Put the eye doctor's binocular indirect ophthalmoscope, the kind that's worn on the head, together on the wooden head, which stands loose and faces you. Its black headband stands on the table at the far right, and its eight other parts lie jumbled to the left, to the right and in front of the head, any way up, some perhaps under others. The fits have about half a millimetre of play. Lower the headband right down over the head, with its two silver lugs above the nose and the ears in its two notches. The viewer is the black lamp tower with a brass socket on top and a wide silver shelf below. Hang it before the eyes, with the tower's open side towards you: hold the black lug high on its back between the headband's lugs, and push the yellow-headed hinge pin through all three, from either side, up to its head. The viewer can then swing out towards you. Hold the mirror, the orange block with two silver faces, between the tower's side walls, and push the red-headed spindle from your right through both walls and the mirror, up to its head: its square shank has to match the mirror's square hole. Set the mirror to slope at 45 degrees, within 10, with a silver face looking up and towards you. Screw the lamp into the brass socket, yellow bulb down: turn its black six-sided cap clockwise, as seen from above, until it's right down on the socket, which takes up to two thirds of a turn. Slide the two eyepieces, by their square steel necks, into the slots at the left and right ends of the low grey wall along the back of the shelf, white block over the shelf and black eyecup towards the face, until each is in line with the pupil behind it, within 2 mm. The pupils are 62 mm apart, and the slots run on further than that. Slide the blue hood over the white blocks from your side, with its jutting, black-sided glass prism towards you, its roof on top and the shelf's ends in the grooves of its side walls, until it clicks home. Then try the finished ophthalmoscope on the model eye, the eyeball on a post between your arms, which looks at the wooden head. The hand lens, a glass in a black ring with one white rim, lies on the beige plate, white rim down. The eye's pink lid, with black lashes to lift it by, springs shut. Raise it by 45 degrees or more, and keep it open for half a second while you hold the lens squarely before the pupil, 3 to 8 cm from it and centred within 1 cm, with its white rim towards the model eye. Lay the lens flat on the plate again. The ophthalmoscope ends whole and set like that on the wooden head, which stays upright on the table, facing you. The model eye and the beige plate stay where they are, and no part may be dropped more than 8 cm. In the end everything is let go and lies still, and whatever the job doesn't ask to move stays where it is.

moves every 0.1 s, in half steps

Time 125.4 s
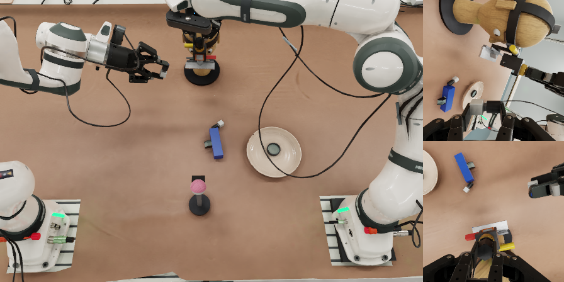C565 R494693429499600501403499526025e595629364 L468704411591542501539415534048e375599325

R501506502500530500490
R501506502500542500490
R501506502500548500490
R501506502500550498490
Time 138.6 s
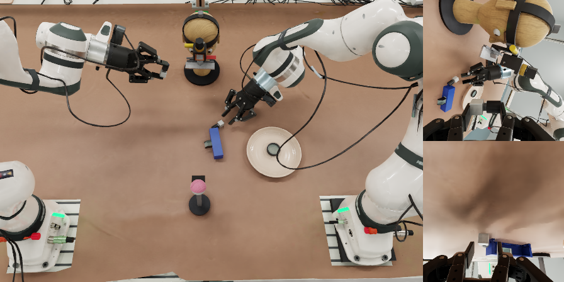C565 R519761396436561453559500419040e615628372 L468704411591542501540415534048e375599325

R475520494
R478516499
R480516499
R482516500
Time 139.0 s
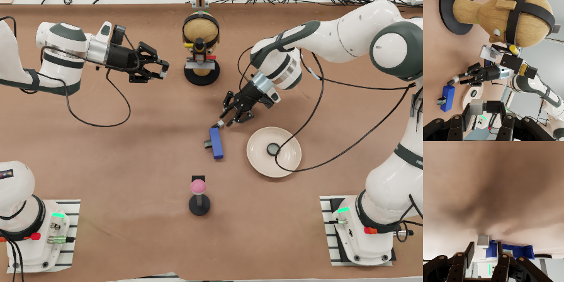C565 R518762395436561453559500419040e614629372 L468704411591542501540415534048e375599325

R484514500
R485514501
R487512501
R489512502
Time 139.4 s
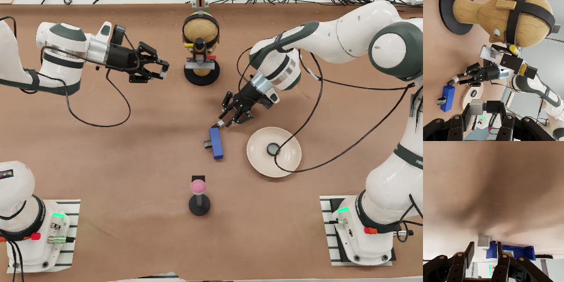C565 R517763395436561453558500419040e614630373 L468704411591542501540415534048e375599325

R491510502
R494508501
R498506501
hold
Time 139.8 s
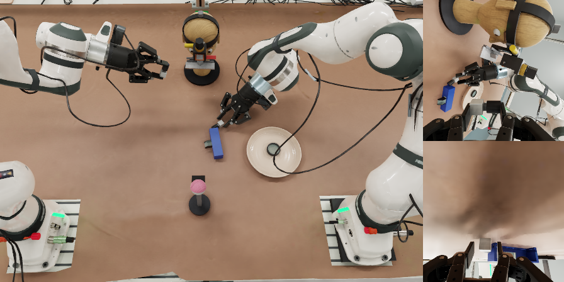C565 R515764395435560453558500419040e613632374 L468704411591542501540415534048e375599325

R504500501
R504498501
R504498501
R504498499
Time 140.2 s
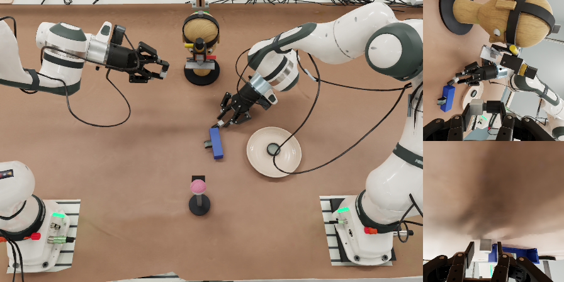C565 R515764395435560454558500419040e613632374 L468704411591542501540415534048e375599325

R502496499
R502496499
R502496499
R502496499
R502496499500500500460
R502496499500500500460
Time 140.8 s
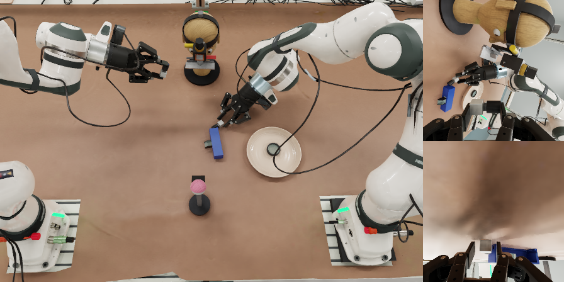C565 R515764395435560454558500419030e613632374 L468704411591542501540415534048e375599325

R502496499500500500463
R502496499500500500479
R502496499500500500482
R502496499500500500482
R503496497500500500482
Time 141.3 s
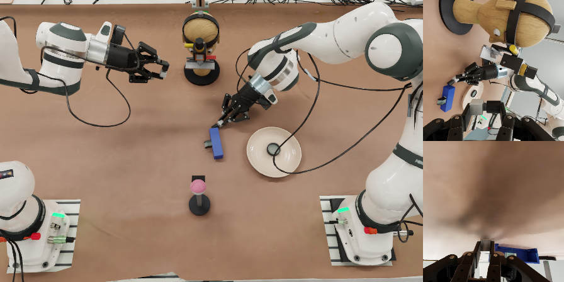C565 R515764395435560454558500418019e613632374 L468704411591542501540415534048e375599325

R503498497
R503498495
R503500495
R503500495
R503482495 L501504506493496496490
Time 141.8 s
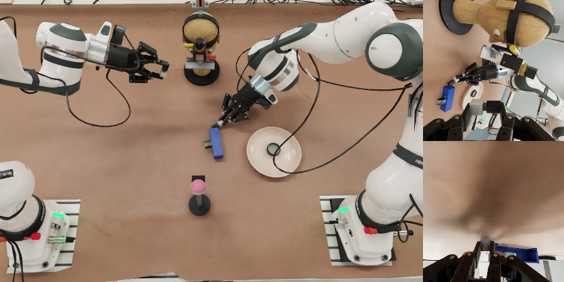C565 R516764395435560454558500418019e613631373 L468704411591542501539415534048e375599326

R503464497 L502508511485494492490
R502432500504496501490 L505514524469490483490
R501406502508496500490 L507520539457486474490
R503406507526486504490 L512528556439482463490
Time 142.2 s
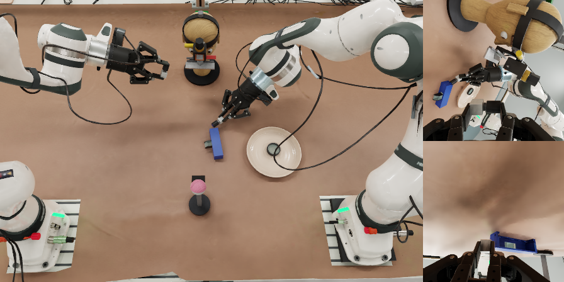C565 R515756396435561454560504420019e613626369 L469706412592539500534419548048e373602331

R504418509541478508490 L515534569426478454490
R506442510559466512490 L517538578418480448490
R509466514571458512490 L518538582414482445490
R510482521575452511490 L517536584410486444490
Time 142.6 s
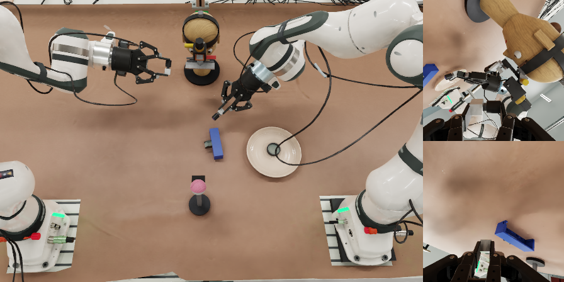C565 R515746398437568463571530436019e614617361 L470711421598519498513441580048e364613351

R509486523578448510490 L517536584410490446490
R508486527578444508490 L517532578415496450490
R508486528581442504490 L514530571423500453490
R508482528580440500490 L519522558437504461490e486618579
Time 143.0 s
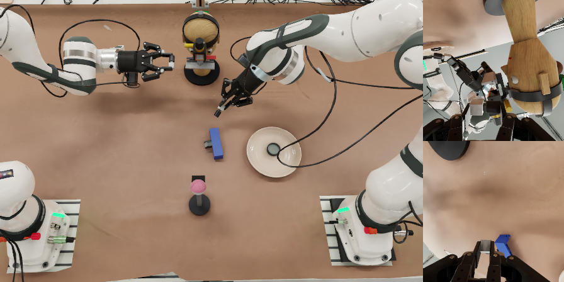C565 R515744402441577476580553473019e614613355 L472717431600495499500480598048e358631368

R508480528581438498490 L526518547450506468490e501600560
R506478528579436496490 L536510529468506478490
R503476530578434493490 L545500517482504488490
R501476529576434491490 L539492507492502492490
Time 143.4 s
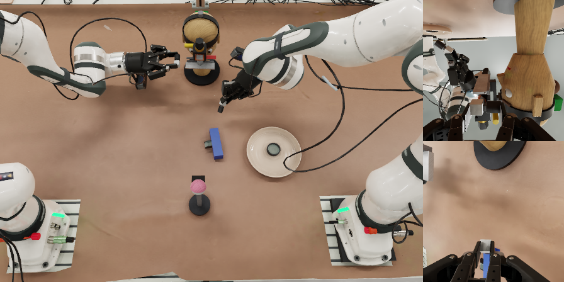C565 R517741406447584490582554521019e613610351 L476721435599485498501497600048e358642375

R500474529575434489490 L530488505495502495490
R498474528573432486490 L517488506
R496472528573432484490 L506490508
R495472530572430480490 L502494509499496496490
